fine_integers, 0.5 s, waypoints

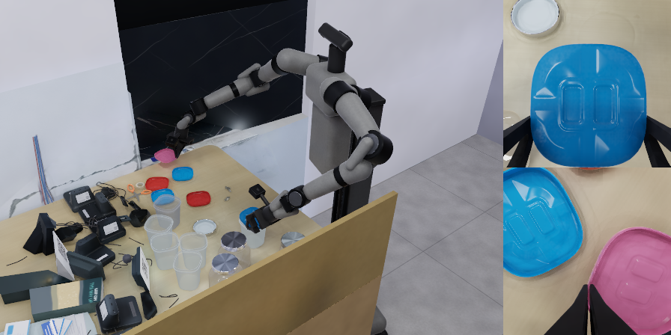R 486 -413 55, 27 11 -96, 76 -63 14, 2. L 337 177 110, 23 -61 -76, -94 -35 -1, 88. Camera 846 1494 1302, -29 -77 -56, -94 35 0
48571,-41322,5531,27836,13366,4584,167,33732,17726,11024,21530,-15031,8092,8780

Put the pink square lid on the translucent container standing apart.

48625,-41296,5560,27901,13380,4630,0,34075,17109,10844,22387,-15575,6827,7680
